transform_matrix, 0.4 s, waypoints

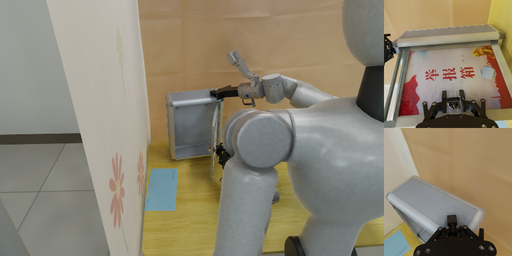R 564 234 296, 63 69 -36, 74 -67 0, 0. L 401 218 141, 92 39 0, -1 2 -100, 21. Camera -440 351 804, 83 -3 -55, -4 -100 0
right matrix: 0.240 0.742 0.626 0.564 0.262 -0.671 0.694 0.234 0.935 -0.003 -0.355 0.296; gripper: 0.000
left matrix: 0.394 -0.008 0.919 0.401 -0.919 0.018 0.394 0.218 -0.020 -1.000 0.000 0.141; gripper: 0.021

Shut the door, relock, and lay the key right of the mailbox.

right matrix: 0.254 0.741 0.621 0.563 0.278 -0.671 0.687 0.232 0.927 -0.002 -0.376 0.286
left matrix: 0.392 -0.009 0.920 0.401 -0.920 0.014 0.392 0.223 -0.017 -1.000 -0.003 0.141; gripper: 0.017
